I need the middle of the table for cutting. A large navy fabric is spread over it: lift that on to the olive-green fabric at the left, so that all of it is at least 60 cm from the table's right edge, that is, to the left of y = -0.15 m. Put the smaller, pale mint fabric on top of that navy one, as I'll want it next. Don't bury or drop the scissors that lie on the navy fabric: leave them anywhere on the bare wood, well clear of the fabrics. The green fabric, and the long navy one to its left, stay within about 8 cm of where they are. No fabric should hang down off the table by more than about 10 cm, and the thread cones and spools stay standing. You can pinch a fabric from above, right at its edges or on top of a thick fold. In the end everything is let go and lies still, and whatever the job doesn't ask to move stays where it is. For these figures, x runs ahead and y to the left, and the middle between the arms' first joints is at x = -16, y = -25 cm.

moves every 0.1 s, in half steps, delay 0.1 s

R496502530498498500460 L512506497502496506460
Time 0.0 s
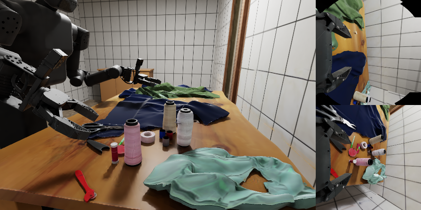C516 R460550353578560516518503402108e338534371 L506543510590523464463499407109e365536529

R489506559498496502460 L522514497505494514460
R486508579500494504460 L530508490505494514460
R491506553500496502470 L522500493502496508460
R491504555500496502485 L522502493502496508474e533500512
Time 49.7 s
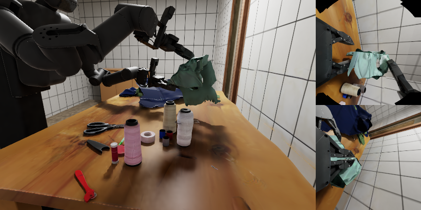C516 R540500446581540543547499412009e434499366 L531540464582518446445500416064e398535530

L517502489
L517504489500500498500
L517504487
L513506489
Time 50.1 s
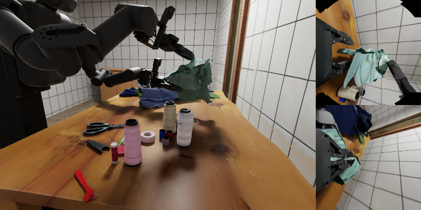C516 R540500446581540543547499412009e434499366 L534540462582517446445501416064e401535528

L514504491
L512502493
L512502493
L512502491
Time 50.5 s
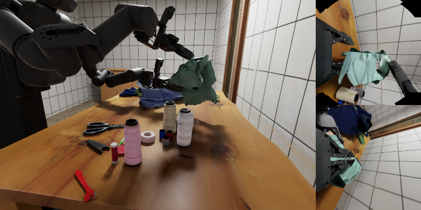C516 R540500446581540543547499412009e434499366 L536540461582517446445501416064e403535526

L508502494
hold
hold
hold
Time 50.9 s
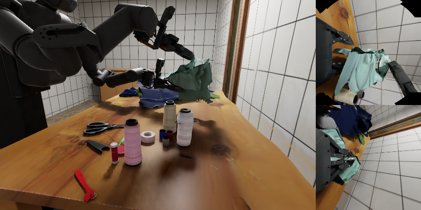C516 R540500446581540543547499412009e434499366 L537540460582517446445501416064e405535525

hold
L500502500498500500460
L500502500498500500460
L498502502500500500460
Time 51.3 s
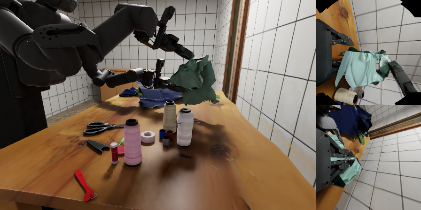C516 R540500446581540543547499412009e434499366 L537540460582517446445500416031e405535525

L498502502500500500464
L500502502500500500475
L500500500500500500488
L500500500500500500488
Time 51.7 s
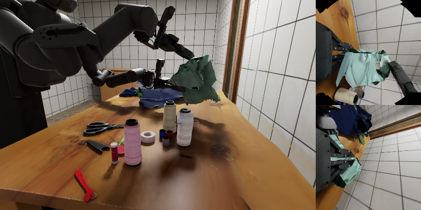C516 R540500446581540543547499412009e434499366 L537541460582517446445500416013e404535525

L500500500500500500488
hold
hold
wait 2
L495464516
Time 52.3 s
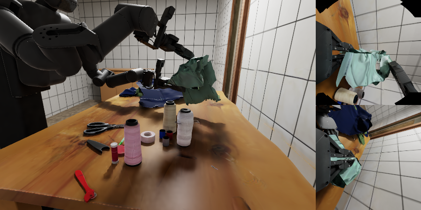C516 R540500446581540543547499412009e434499366 L537541460582517446445500416013e404534527

L488428535500498502490
L490402545
R498504500 L493398546500494498490
R498506500 L494396544502492498490
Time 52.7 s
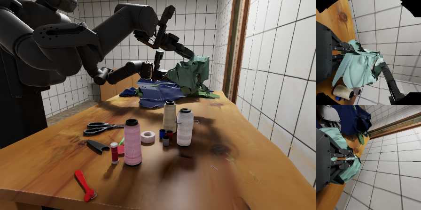C516 R540498446581539543547500412010e434499366 L533525467582521447446498416013e406532531

R498506502 L498386542502494496490
R496510502 L502378536500492494490
R496512500 L506374534500490494490
R498518496498500502490 L505364522500492492490
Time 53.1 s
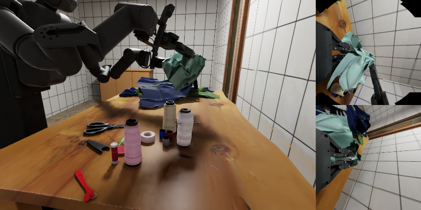C516 R540496447582538544547500412012e434499366 L532512472583524450449498414013e411529532

R496522496496500504489 L507354514499492490490
R494530496496498506489 L504350508497492488486
R492532500496498506490 L504344504497492488485
R492534498494498506487 L502386500495496488484
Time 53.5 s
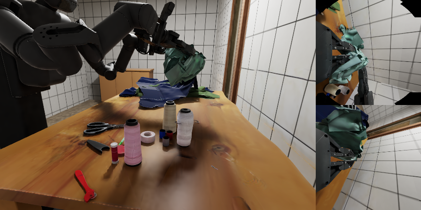C516 R540495447582537544547501412014e434499366 L532492474586527456454499411018e422524528

R496534494494500506487 L502426498495500488482
R498536492494500506489 L500460500495500490481
R498534492494500504489 L500462502495500490481
R498534492494502504489 L500464502496500492481
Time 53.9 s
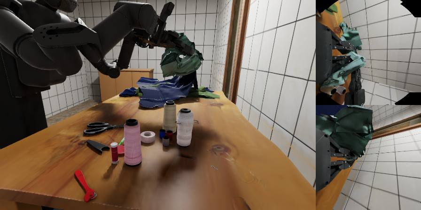C516 R540495448581537545548501412012e434499366 L532488474586525456454500411020e427522526

R498532492494502506490 L500462500498500492490
R499536490494502506490 L502468500498500492490
R499536490494500506490 L500480502
R499536488494500506490 L500490502
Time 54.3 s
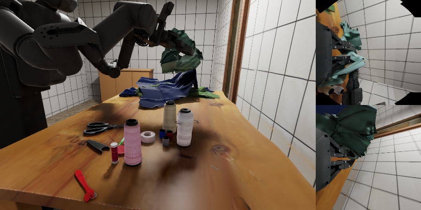C516 R540496448581538545548500413000e435499366 L532482474587520455454500411021e427521526

R501528488496502504500 L502508502
R501528488496502504500 L502508502
R501528488496502504500 L500506502
R501524488496502504540 L500502502
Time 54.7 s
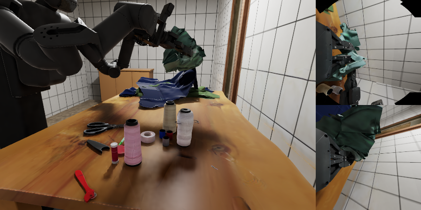C516 R540496448581538545548501413004e434499366 L532482474587520455454500411021e428521525

R501522488496502504540 L500498502
R482516473496504504540 L497482524500494502490
R464508460496504504523 L495470548500488502490e515480513
R457504454496504502512 L493458562500486500490e515474519
